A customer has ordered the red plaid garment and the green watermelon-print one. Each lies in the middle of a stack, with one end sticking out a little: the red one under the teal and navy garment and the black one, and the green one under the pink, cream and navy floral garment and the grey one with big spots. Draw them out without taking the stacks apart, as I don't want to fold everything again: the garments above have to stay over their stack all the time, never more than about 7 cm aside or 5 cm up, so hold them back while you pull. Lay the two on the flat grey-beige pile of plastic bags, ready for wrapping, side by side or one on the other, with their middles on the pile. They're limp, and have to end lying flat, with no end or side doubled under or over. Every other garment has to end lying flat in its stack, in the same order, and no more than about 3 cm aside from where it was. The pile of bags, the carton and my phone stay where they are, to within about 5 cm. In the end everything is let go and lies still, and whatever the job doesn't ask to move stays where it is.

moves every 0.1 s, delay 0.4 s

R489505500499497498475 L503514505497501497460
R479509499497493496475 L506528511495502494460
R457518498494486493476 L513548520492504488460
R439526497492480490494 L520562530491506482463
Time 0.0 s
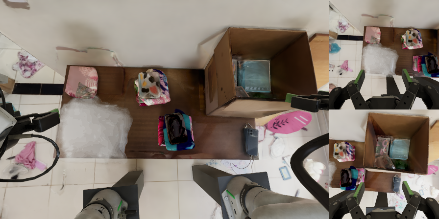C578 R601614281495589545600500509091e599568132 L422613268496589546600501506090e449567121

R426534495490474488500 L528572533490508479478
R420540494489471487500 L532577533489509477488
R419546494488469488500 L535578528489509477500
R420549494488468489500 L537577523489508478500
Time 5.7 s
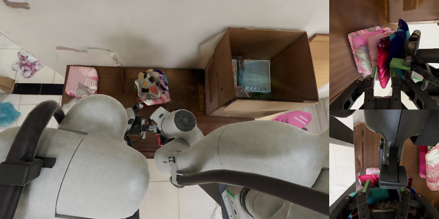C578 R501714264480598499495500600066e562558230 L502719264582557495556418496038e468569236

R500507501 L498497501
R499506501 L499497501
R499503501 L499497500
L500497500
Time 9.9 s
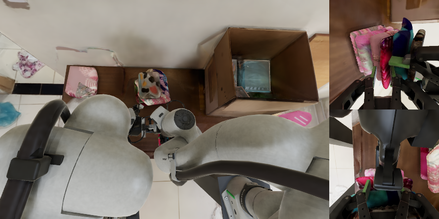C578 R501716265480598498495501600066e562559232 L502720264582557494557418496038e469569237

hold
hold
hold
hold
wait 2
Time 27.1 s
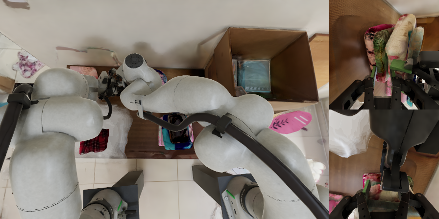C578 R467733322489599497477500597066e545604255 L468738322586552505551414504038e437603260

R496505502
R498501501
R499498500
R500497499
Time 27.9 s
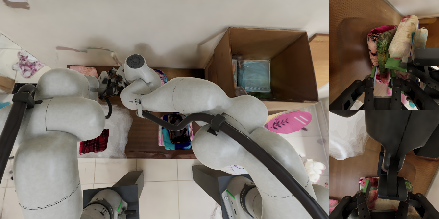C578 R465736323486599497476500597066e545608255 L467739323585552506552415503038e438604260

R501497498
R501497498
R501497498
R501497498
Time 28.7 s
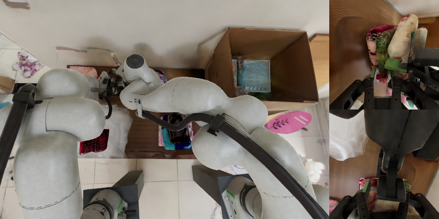C578 R464736323486599497476499597066e545607255 L468739323585552505552414503038e438604260

R503500498
R503500499
R502500500
R502500501
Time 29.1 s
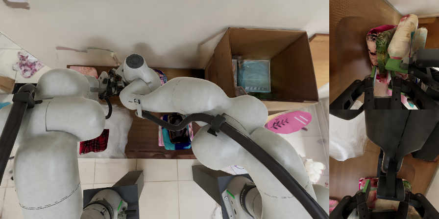C578 R464736323486599497476499597066e544607255 L468739323585552505552414503038e438604260

hold
hold
hold
hold
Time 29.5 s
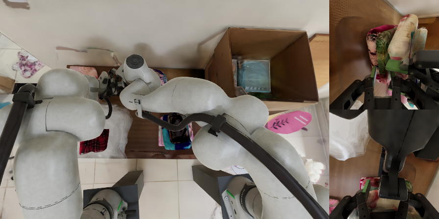C578 R465736322486599497476500597066e545607255 L468739323585552505552414503038e438604260

hold
hold
L500500500500500500462
L500500500500500500462
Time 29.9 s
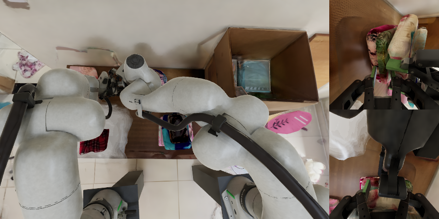C578 R465736323486599497476500597066e545607255 L468739323585552505552414503038e438604260

L500500500500500500462
L500500500500500500477
L500500500500500500490
L501500500500500499490
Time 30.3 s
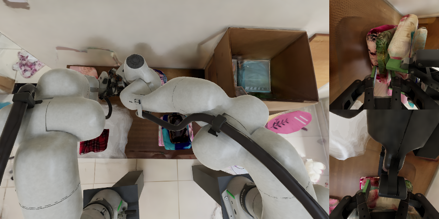C578 R465736323486599497476500597066e545607255 L468739323585552505552415503030e438604260

L501500500500500499490
hold
hold
hold
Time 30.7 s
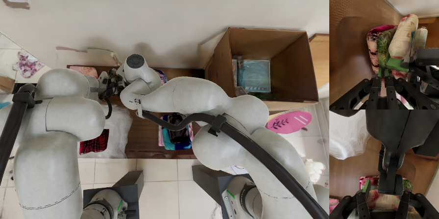C578 R465736323486599497476500597066e545607255 L467739323585552505552415503010e438604260

hold
hold
hold
hold
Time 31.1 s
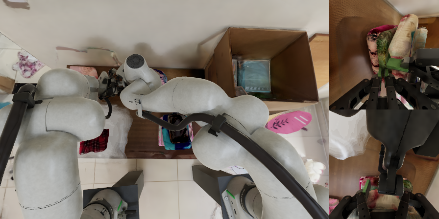C578 R465736323486599497476500597066e545607255 L468739323585552505552415503010e438604260

hold
hold
R501499500 L491498498500499501490
R502499501 L482497497
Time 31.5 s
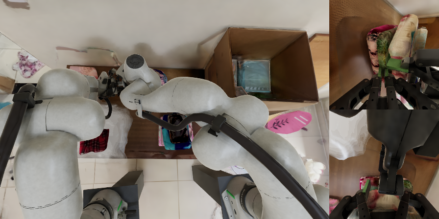C578 R465736323486599497476500597066e545607255 L467739323586551505551414503010e437605260

R504499501 L470494494500498503490
R506500501 L458492492500498505490
R506500501 L448490488499496510490
R506500501 L443488484498495515490
R506500501 L440485480497493520490
R506500501 L439483477497492524490
R506501500 L441481472496492526490
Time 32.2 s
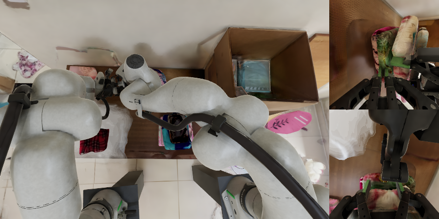C578 R465736323486599497476500597066e545607255 L462739323585552508552414504009e435604260

R505501500 L443479468495492527490
R504501501 L446477464494493527490
R501500501 L448475461493493526490
R498499501 L452472457492494525490
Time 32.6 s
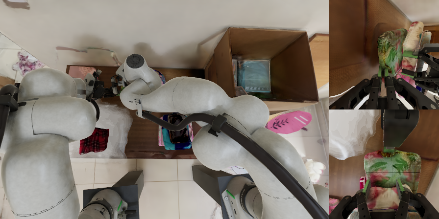C578 R465735323486599497476500597066e545606255 L446739321576564514563423510009e434598258

R498499501 L456471454491495525490
R498499501 L457472453491497524490
R498499501 L456473454492499523490
R498499501 L453477457493502522490
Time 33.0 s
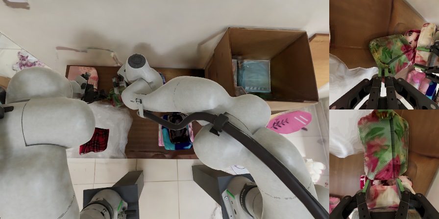C578 R467736323487599497477500597066e545606255 L428736313555582516580443518009e438586254

R498499500 L450482458493505521490
L447488463495509519490
L445492468496512518490
L445496474497515516490
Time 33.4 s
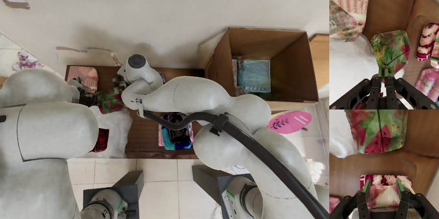C578 R467736323487599497477500597066e545606255 L416733303538592511589461522009e442579250

L443500478497517516490
L452510484498513512490
L460518488498510510490
L471520497500506507490
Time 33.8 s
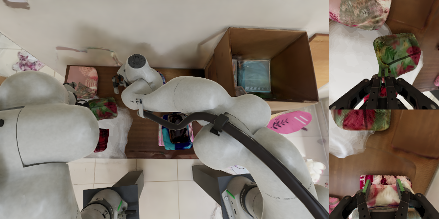C578 R467735323486599497476500597066e545606255 L401732294523597503596477515009e443577249

L477520506501504506490
L483513508501503505490
L486506507501502505490
L488501506502501505490
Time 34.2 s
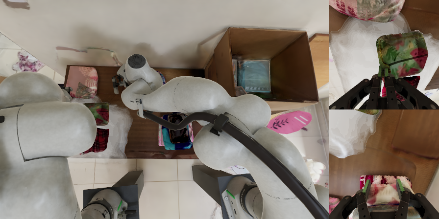C578 R466735323486599497476500597066e545605255 L391736288515599499599485504009e441580250

L489497506502501505490
L489497506502501504490
L490497506502501504490
L492497505502500504490
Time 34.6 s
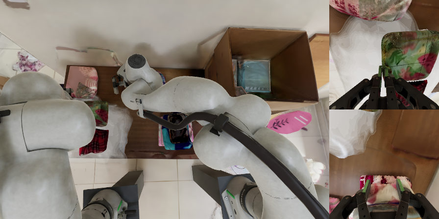C578 R466735323486599497476500597066e545605255 L388740288514599498599486502009e439584253

L494498504
L497498502
hold
hold
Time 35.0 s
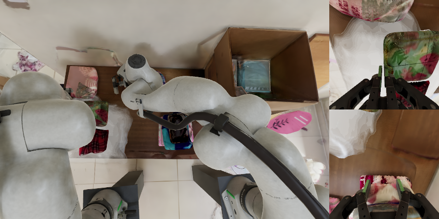C578 R466735323486599497476500597066e545605255 L387740289512599499599488501009e439584253

hold
hold
hold
hold
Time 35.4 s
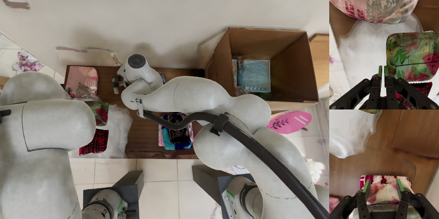C578 R466735323486599497476500597066e545605255 L385740290510600500600490501009e439584253

hold
hold
R492490501 L501499500500500499530
R483479502501500500500 L501499500500500499530
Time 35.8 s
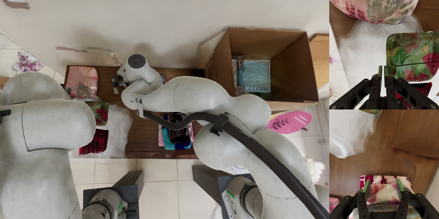C578 R466735323486599497476500597066e545605255 L385740290510600500600490501009e439584253

R483456503 L501499500500500499530
R486436504501500500500 L501499499500500499521
R493431500 L501487502500500499508
R500434495 L501475506501500499500
R506455489498501497500 L501457506502501496500
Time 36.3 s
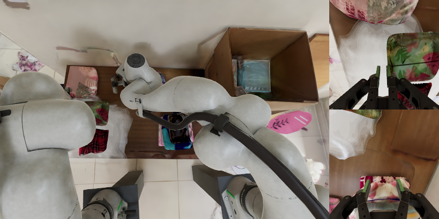C578 R464733323485599497476499597066e545604255 L385740290510600500600490501025e439584253

R510475485497502497500 L501441504501501493500
R508492487497502498500 L502434496499501490500
R506501490498503499500 L504433488498500489500
R503503493498503499500 L505448482496499490500
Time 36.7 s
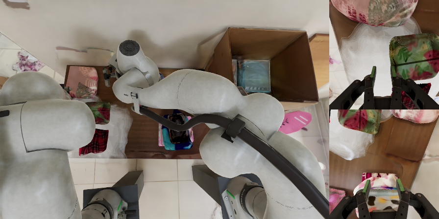C578 R461711325485599498473497596066e547595253 L385737293510599503599490501039e438581251

R501502494499503499500 L506463478495499492500
R499500496 L506480480495499495500
R499499496 L505491483495500498500
R499499497 L503496486495500500500
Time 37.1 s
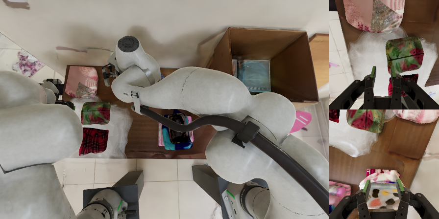C578 R463709323486599497473499596066e548590251 L384722295519598504598481499039e437574246

R500499497 L502496488495500500500
R500499498 L502496489495500500500
L502496490496500500500
L501495492497500500500
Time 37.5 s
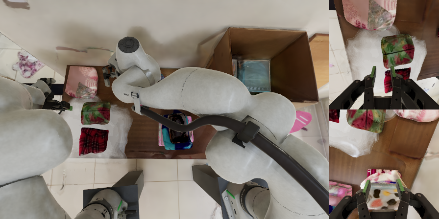C578 R463710323486599496475500597066e548590251 L385716293524597504597476500039e436568241

L501495494
L501495496
L501496498
L501498499
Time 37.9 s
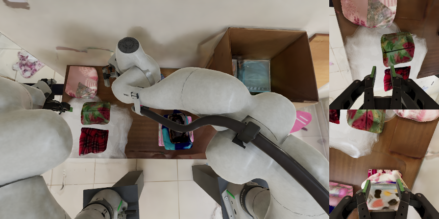C578 R463709322486599496476500597066e548590251 L385716291524597501597476501039e436568241

hold
hold
R501500502
L499501501
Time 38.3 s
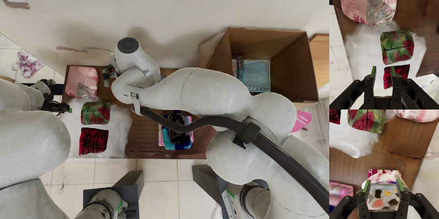C578 R463709322487599496476500597066e548590251 L385714290525597500597475501039e436567240

L498501501
L498501501
L498501501
L499502501
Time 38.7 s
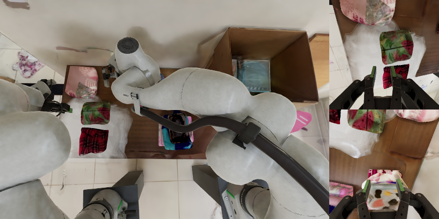C578 R463709322487599496476500597066e548590251 L386714290525597500597475501039e436567240

L499502501
L499502501
L499502501
L499502501
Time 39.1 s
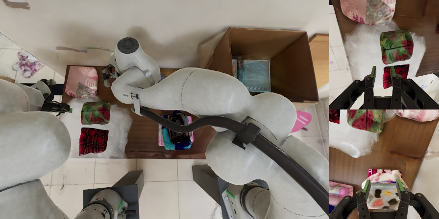C578 R463709322487599496476500597066e548590251 L386714290525597500597475501039e436567240

L499502501
L499502501
L499502501
L499502501
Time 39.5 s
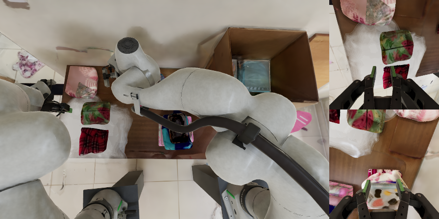C578 R463709322487599496476500597066e548590251 L386714290525597500597475501039e436567240

L499502501
L499502501
L499502501
L499502501
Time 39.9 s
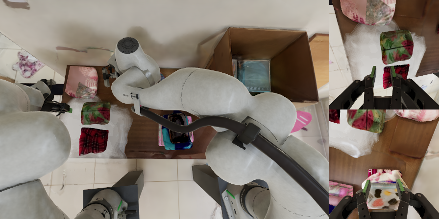C578 R463709322487599496476500597066e548590251 L386714290525597500597475501039e436567240

L499502501
L499501501
done
